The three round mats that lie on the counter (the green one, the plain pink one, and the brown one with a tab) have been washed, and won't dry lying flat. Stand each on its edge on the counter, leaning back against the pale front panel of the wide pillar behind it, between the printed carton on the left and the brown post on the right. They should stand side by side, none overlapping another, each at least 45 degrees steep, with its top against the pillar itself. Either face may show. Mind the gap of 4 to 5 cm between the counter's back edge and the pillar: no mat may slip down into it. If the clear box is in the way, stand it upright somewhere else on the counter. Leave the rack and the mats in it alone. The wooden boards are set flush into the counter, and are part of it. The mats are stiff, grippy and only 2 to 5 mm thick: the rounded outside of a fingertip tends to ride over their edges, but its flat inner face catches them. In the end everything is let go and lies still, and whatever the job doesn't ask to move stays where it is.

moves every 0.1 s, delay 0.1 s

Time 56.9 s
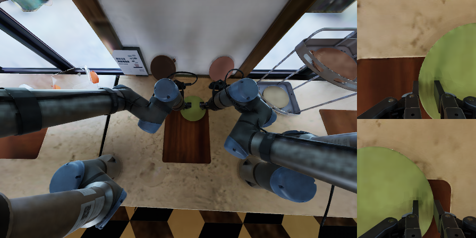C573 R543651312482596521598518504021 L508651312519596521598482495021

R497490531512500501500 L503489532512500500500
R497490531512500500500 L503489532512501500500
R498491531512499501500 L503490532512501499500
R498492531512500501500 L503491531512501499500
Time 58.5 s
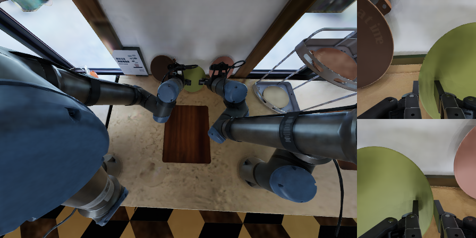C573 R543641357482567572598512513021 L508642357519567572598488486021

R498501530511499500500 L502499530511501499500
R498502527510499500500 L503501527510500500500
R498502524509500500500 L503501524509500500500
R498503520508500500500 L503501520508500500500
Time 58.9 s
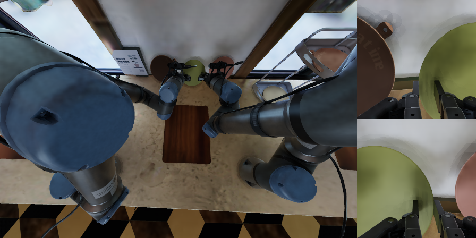C573 R543642367482557580598510515021 L508642368519557580598489484021

R498503518507500500500 L503502518507501499500
R498504514505499500500 L503502514506501499500
R497503511504499500500 L503502512505501500500
R497503507 L503501507503501500500
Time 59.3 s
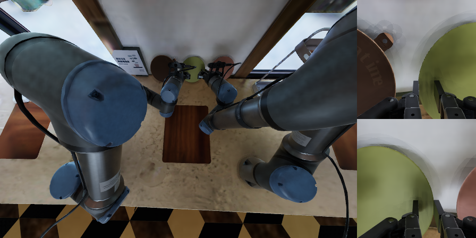C573 R544643374482550585598509515021 L508643374519550584598491483021

R497502505 L503500505
R497501502 L503499501
R497501500 L504499500
R497501499 L503500500
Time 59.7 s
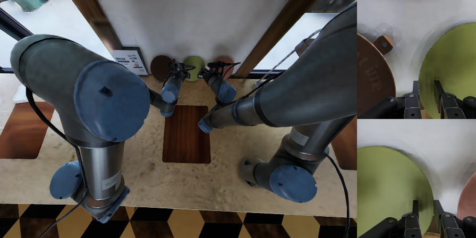C573 R544643375482549586598508515021 L508644376519548585598491483021

R497501499 L503500500
R497501499 L503499500
R497501499 L503499499
R497501499 L503499499
R497501499 L503499499
R498501499501499500512 L502499499501500500512
R499501499501499500512 L501499499501500500512
R500501499500500500511 L500499500501500500512
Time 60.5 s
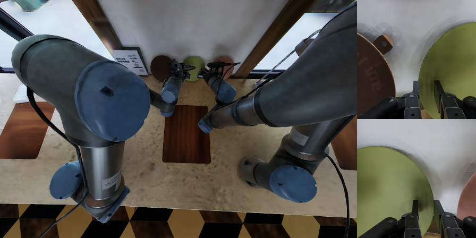C573 R543643375482548586598508516027 L509644376519548586598491483026

R502502500 L498499501
R502500498 L499499499
R501498497 L499498496
R501494491 L500494492
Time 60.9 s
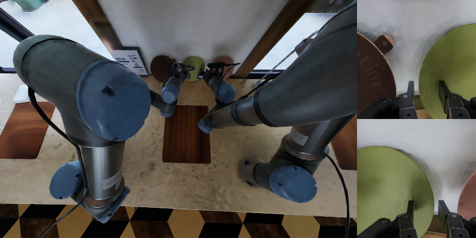C573 R544643375482549586598508516033 L508644376519548586598491483033

R500492488 L500490488
R500483476 L500482476
R500478467 L499476467
R501469456 L498467457
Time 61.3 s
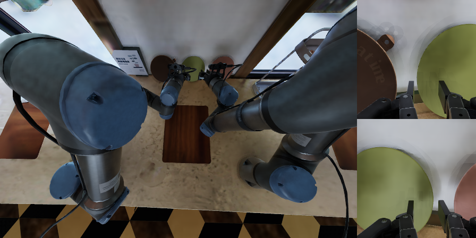C573 R544639369482549586598508516033 L508640370519548586598491483033

R501466454 L497464454
R502467459 L497467459
R501472466 L497472466
R501482478 L498481479
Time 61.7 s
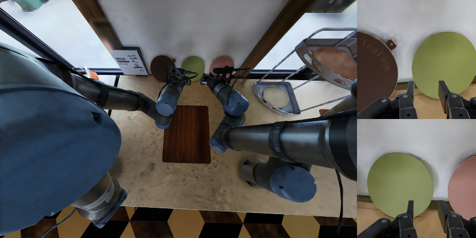C573 R545628354482549586598508516033 L507629354519548586598491483033

R500488485 L499486485
R501495494 L500493494
R500498497 L500497497
hold
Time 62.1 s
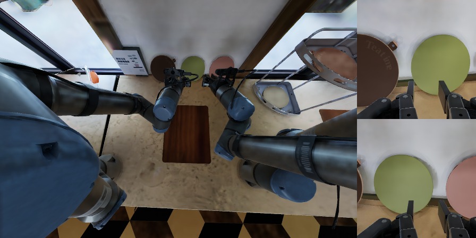C573 R545624349482549586598508516033 L506625350519548586598491483033

hold
hold
hold
hold
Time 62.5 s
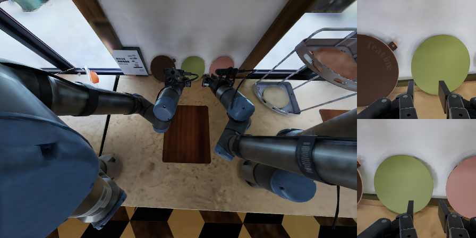C573 R545624349482549586598508516033 L506625350519548586598491483033

hold
hold
hold
hold
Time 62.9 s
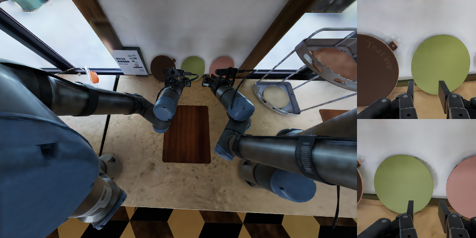C573 R545624349482549586598508516033 L506625350519548586598491483033

hold
hold
hold
hold
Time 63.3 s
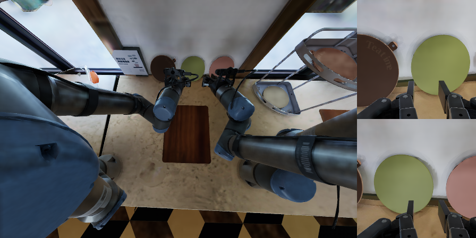C573 R545624349482549586598508516033 L506625350519548586598491483033

done
